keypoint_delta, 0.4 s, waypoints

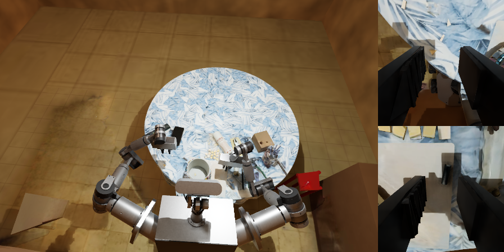R 242 1278 440, -3 100 5, 98 4 -18, 33. L -153 1183 509, 1 100 -1, 99 -1 -10, 35. Camera 1351, -1 86 51, 100 1 0

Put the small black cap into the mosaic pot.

R502547510516503495503498481 L500500500495500500504500500
